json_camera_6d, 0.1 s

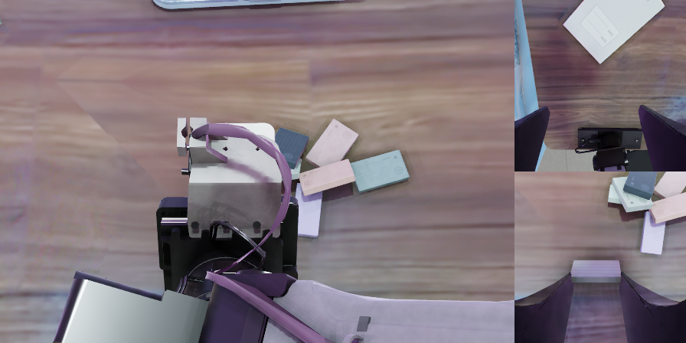R -20 65 692, 0 -47 88, 100 0 0, 43. L -390 -127 467, -2 -12 99, 100 -2 2, 87. Camera 708, 1 -34 -94
{"right": {"position": [-0.020, 0.065, 0.692], "rotation": [-0.002, -0.882, -0.471, 1.000, 0.001, -0.005], "gripper": 0.043}, "left": {"position": [-0.390, -0.127, 0.467], "rotation": [-0.019, -0.992, -0.124, 1.000, -0.022, 0.019], "gripper": 0.087}}

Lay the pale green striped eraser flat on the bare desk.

{"right": {"position": [-0.022, 0.067, 0.692], "rotation": [0.003, -0.883, -0.470, 1.000, 0.004, -0.001], "gripper": 0.034}, "left": {"position": [-0.390, -0.127, 0.466], "rotation": [-0.019, -0.992, -0.124, 1.000, -0.022, 0.019], "gripper": 0.087}}
